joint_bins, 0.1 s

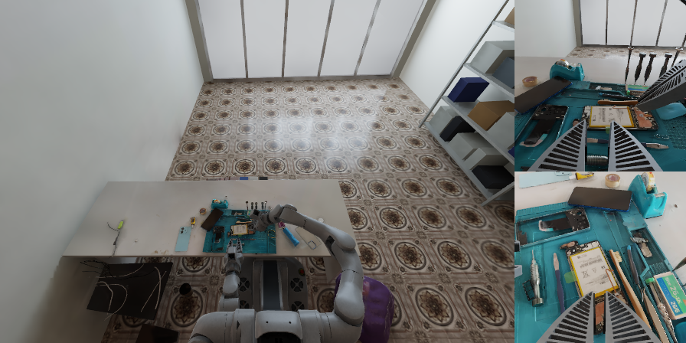R joints -17 -27 -76 -92 54 -58 20, 544 129 60, 17 55 -82, 95 -30 -1, 12. L joints 131 -8 9 -152 12 42 2, 444 212 85, 90 7 -44, 7 -100 -1, 30. Camera -52 34 1289, 66 3 -75, 1 -100 -3

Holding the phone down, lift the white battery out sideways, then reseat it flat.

128 128 128 128 128 128 128 27 128 128 128 129 128 127 129 67
